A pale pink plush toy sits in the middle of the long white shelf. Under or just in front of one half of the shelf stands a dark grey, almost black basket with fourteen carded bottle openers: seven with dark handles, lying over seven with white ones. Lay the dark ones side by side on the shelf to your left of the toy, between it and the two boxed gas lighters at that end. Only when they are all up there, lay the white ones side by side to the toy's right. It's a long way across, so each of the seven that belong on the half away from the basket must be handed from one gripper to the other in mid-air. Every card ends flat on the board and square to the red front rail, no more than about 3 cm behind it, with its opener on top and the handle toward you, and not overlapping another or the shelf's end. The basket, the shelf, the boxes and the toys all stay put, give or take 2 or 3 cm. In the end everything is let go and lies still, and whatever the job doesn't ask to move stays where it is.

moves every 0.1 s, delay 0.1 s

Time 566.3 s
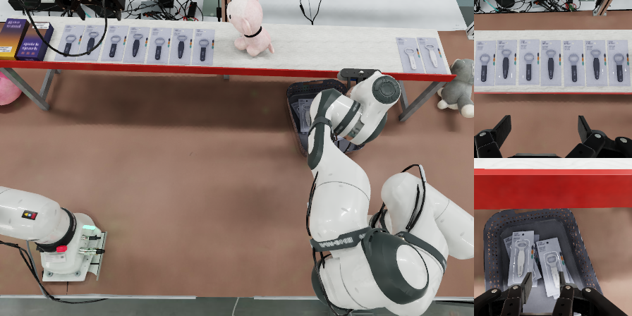C566 R597724397508588546600494494040e562646254 L418640408501597524600500497089e365599287

R486529496504504497500
R485529498504503497500
R483529501503503498500
R482530503503502498500
R482531507502502499500
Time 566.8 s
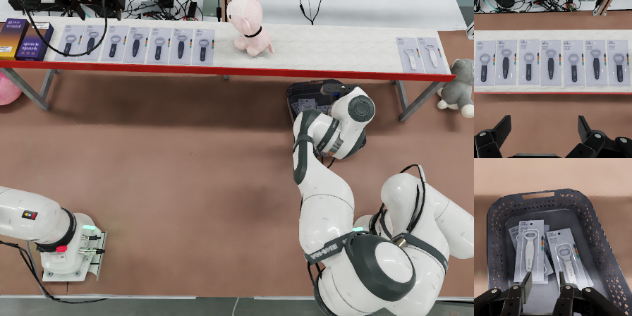C566 R588737394509588548600493496040e561650252 L418640408501597524600500497089e365599287

R484532511501502499500
R493521512
R497518518499502499500
R499514522497502499500
R499514524496502499500
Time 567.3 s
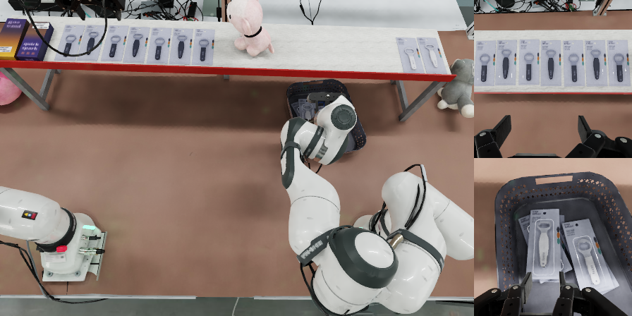C566 R581747396507588546600493497040e558653256 L418640408501597524600500497089e365599287

R501512520497501499500e483520523
R504512517497501499500
R506511514497500498500
R507511512497500498500
R507510511498500498500
